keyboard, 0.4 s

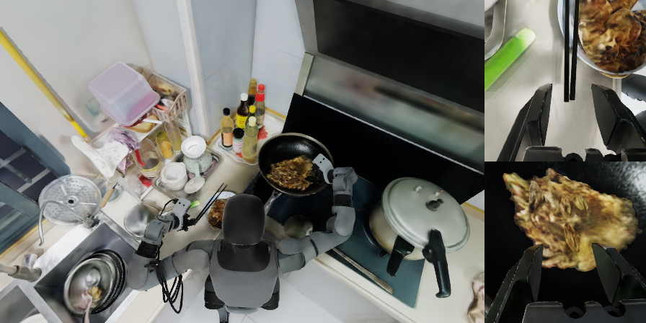R 308 835 509, -48 74 47, 71 1 71, 46. L -177 927 350, 45 78 43, 83 -19 -52, 37. Camera 999, 2 83 56, 100 -3 0

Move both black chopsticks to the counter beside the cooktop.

L> d8 f13 w7 k1 e1 j2 x1
